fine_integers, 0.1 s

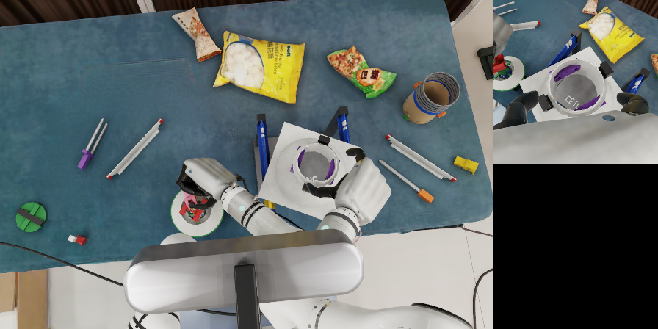R 348 -181 341, 54 36 -77, 56 -83 0, 91, tips -2 78 138, -10 158 146, -18 69 92, -34 75 80, -50 77 69. L 359 97 191, -21 45 -87, 95 31 -7, 52, tips 0 91 127, 16 136 147, 21 69 88, 37 74 78, 53 78 69. Camera 199 -6 1119, 22 -3 -97, -11 -99 0
34782,-18055,34051,-26595,-8119,-9722,9068,-177,7798,13778,-1043,15822,14571,-1789,6941,9236,-3438,7482,8046,-5049,7690,6893,35950,9704,19084,-15794,-21417,-3418,5174,20,9076,12667,1641,13599,14731,2051,6883,8766,3712,7388,7790,5321,7765,6915

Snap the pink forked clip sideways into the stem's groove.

34776,-18057,34043,-26597,-8116,-9727,9568,-177,7798,13779,-1045,15811,14574,-1789,6941,9236,-3438,7482,8046,-5049,7690,6893,35917,9712,19056,-15787,-21420,-3418,5824,5,9156,12584,1642,13576,14730,2049,6883,8760,3711,7388,7790,5321,7765,6914
